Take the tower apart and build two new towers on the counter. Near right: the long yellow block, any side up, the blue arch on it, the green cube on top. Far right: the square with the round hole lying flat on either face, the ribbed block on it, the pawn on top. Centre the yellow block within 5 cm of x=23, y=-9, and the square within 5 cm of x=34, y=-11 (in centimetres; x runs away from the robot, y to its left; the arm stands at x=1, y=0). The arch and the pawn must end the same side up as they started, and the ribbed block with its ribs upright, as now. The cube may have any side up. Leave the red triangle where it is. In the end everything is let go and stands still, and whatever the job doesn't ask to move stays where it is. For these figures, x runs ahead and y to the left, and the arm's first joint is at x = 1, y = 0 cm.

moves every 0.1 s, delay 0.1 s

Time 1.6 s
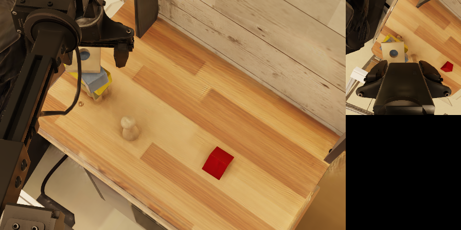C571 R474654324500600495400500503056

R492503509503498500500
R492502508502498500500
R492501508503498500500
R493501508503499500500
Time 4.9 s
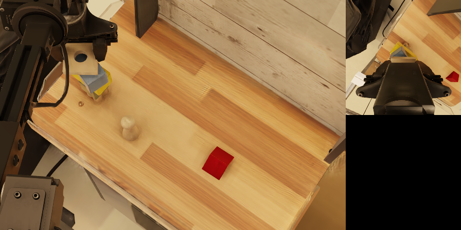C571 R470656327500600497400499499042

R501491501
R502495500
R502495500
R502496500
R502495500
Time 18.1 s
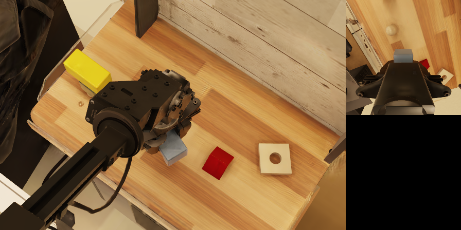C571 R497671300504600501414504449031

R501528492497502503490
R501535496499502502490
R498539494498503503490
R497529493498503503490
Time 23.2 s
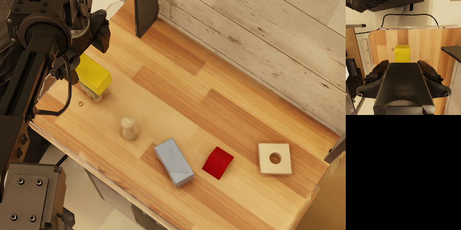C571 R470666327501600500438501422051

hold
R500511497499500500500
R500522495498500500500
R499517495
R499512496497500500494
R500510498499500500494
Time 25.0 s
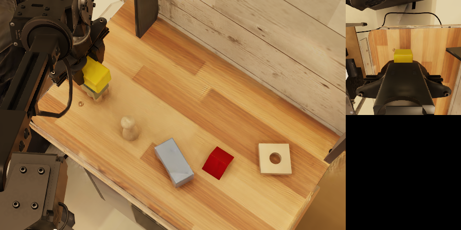C571 R470668327501600498438499422028

R502495501
R502495501
R501495500
R502495500
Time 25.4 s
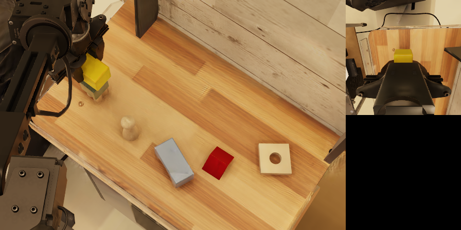C571 R470668327501600498438499422028

R501496501
R500497500
R500499500
hold
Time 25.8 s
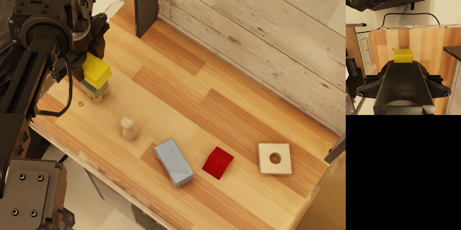C571 R470667327501600499438500422028

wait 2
R505499486500501500490
R509498472500503500490
R510497470500503500490
R513497472500502500490
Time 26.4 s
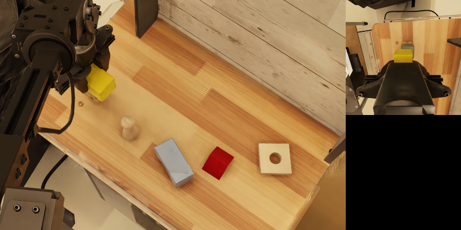C571 R473665318501600498435499424028

R516496470500502500490
R517494468500503500490
R512496478
R514497478500503500490
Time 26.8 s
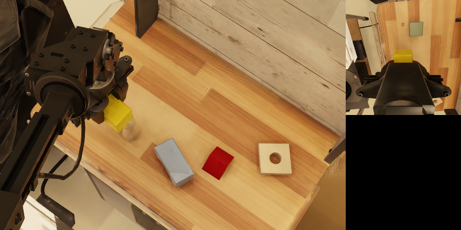C571 R479663309501600500433501426028

R518498473499503500490
R522497469499504500490
R514498480
R516500480500503501490
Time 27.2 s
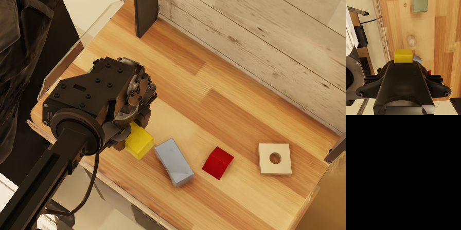C571 R486661300502600500429501429028

R521503475499502501490
R525503471499505500490
R515502482499504500490
R516506484499504501490
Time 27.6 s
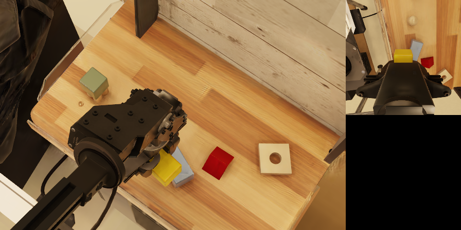C571 R495662292502600500427501431028

R523512481499503501490
R521512481499504501490
R520517484499505502490
R521522485499505502490
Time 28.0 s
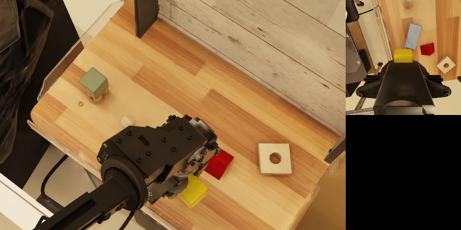C571 R503664286503600500426502433028

R519529488498505502490
R515533491499505502490
R510537496499504503490
R506540500499504503490
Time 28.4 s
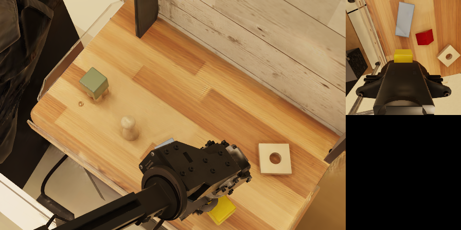C571 R512675283504600500421503438028

R503539502499504503490
R500527500498503503490
R497516498499503503490
R496511498
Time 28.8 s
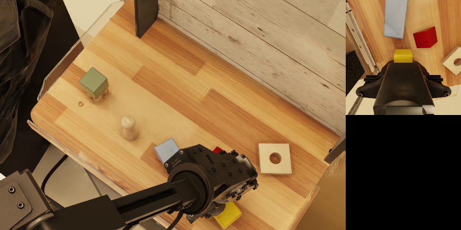C571 R513685284503600499420502440028

R496508499
R496507499
R496506499
R497506498
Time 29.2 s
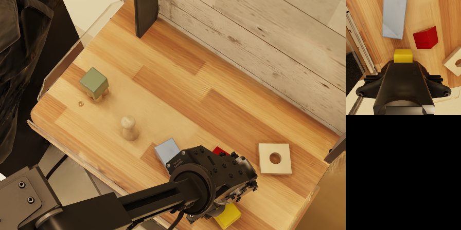C571 R513686284502600499420502440028

R497504498499501502514
R496502499499500502510
R499495500500500500507
R501489501
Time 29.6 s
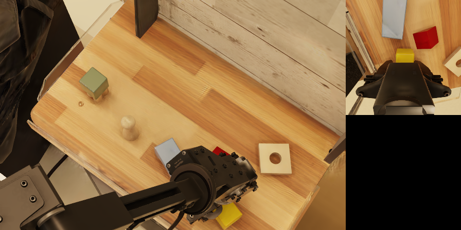C571 R513686284501600499420500440038

R501482500
R501477500
R501485501
R501495501
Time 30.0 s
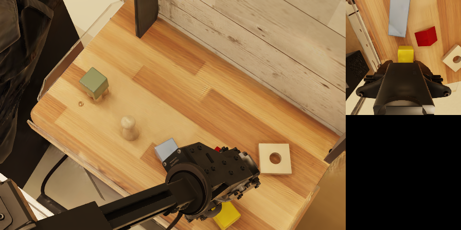C571 R513679284501600499420500440038

R500500500
hold
R490489509500503500500
R481478519500505500500
R481486523501503499505
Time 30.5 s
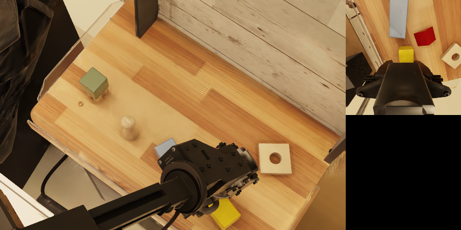C571 R509675286499600498416499446038

R482499521501503499505
R482509517
R485512514500500500500
R488511511
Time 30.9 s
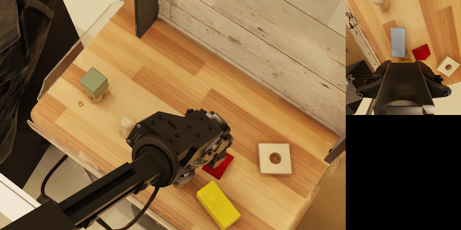C571 R505674294503600501414503449042

R488512506498500502500
R489511504
R491510504499501501500
R492509503
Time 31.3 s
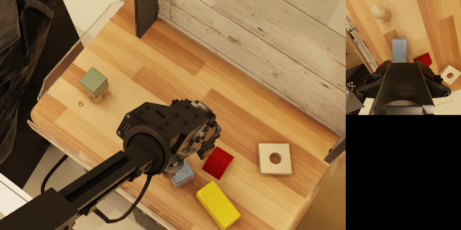C571 R501677297502600501413502450042

R492509502498501502500
R492509503
R492509503
R495506502
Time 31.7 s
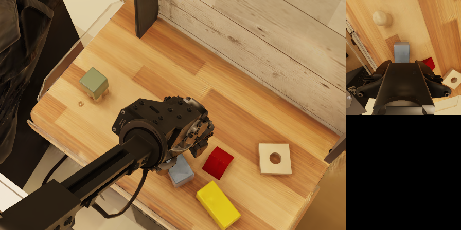C571 R500679298501600499413500451042

R496505500
R498504499
R497504499
R498504499
R498504499
R497503499
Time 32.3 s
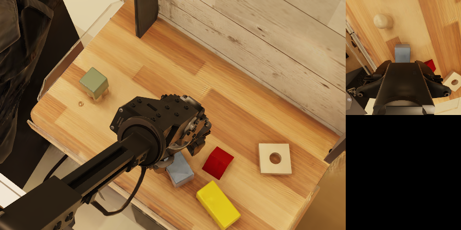C571 R499679298501600499413500451042

R498502499
R499502499
hold
hold
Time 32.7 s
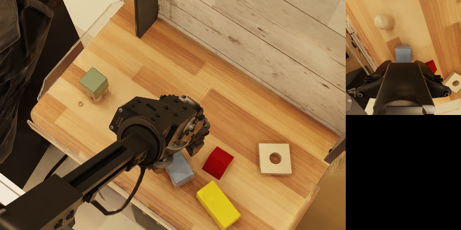C571 R499680298501600499413500451042

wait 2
R500509501
R500519500
R499518499
R498514498
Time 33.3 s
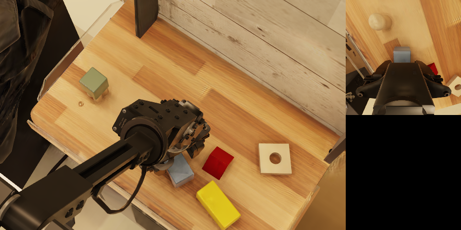C571 R499685298501600498413500451042

R499508499
R499504500
hold
hold
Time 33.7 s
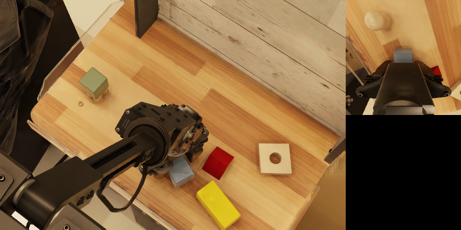C571 R499687298501600498413500451042

R500499499501500500479
R501498499501500500479
R503493501501500500488
R504487502501501499491
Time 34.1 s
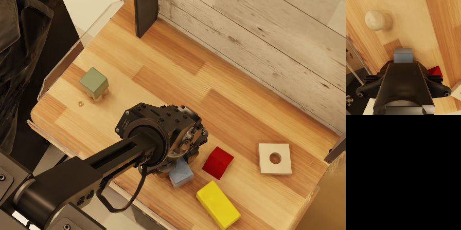C571 R499687298501600498413500451031

R503481503501500499470
R504477503502500498470
R506483504503500497470
R505491504
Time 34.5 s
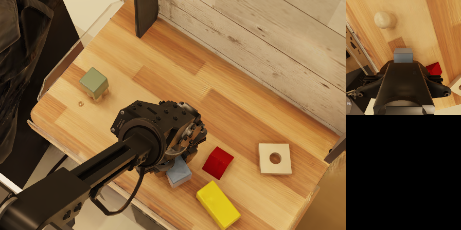C571 R498682298500600498413499451031

R503495502
R503495502
R503496502
R503495502
R502497501
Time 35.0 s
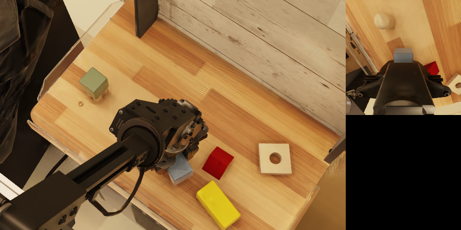C571 R499681298501600499413500451031

R502498501
hold
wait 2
R509486491500498500490
R517473482499496500490
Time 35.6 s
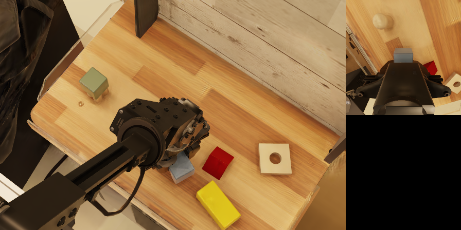C571 R500679297500600498413499450031

R522475480501496499490
R521486480501497499490
R518498481500498500490
R517503484500497500490
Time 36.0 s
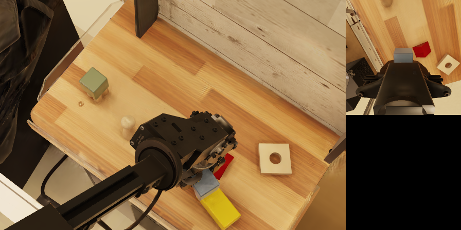C571 R508672289501600499416500446031

R510503490
R507506492500499500490
R506510492499497501490
R506511491499497501490
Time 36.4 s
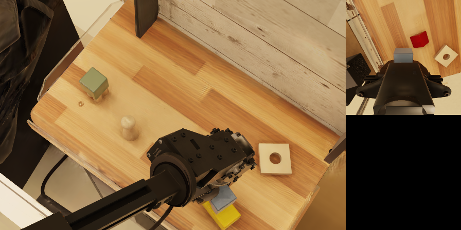C571 R512673286502600500417501444031

R504510493
R501509495
R500510496499498502490
R499512496499497502490
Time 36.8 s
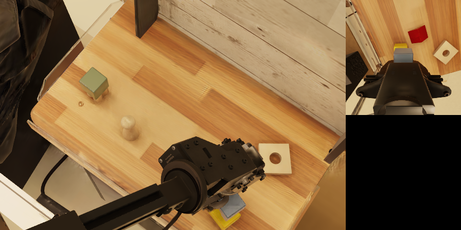C571 R514675284503600500418502442031

R498512497499497502490
R497512496499497502490
R498508497
R497506498
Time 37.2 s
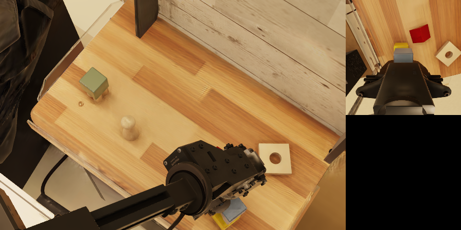C571 R514677283502600500419502441031

R497505499
R497505499
R497505499
R497505498
R498503499
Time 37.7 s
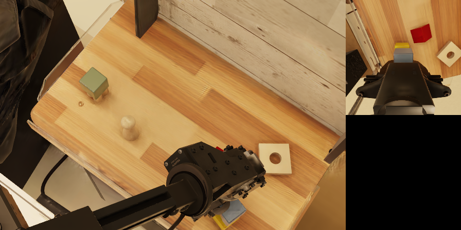C571 R514678283502600499420501440031

R499502500
hold
hold
hold
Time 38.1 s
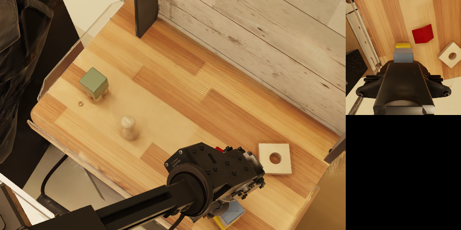C571 R514678283501600499420500440031

hold
R499502500
R499504500
R499504500
R499502500
R500499500500500500521
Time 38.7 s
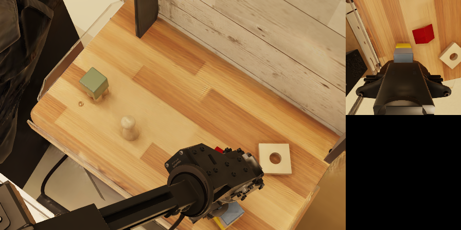C571 R514680283501600499420500440031

R499497500500500500521
R502490501500500499517
R504484503
R493474513501498499500
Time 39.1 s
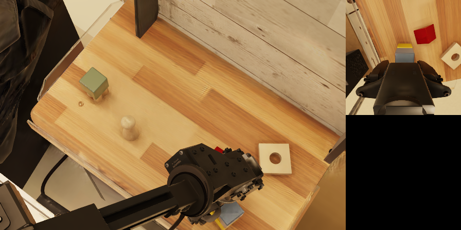C571 R513679282499600497420497440051

R484465522502496498500
R479468526502495497500
R479475527502496497500
R479480525501496499500
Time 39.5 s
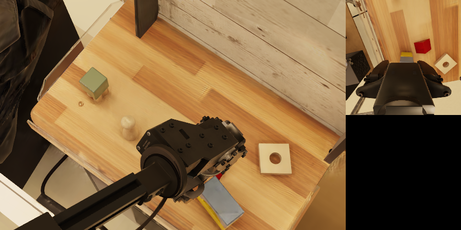C571 R505668291500600498423499436051

R478486525501495499500
R475491527501496499500
R473493527500496500500
R483494519500497499500
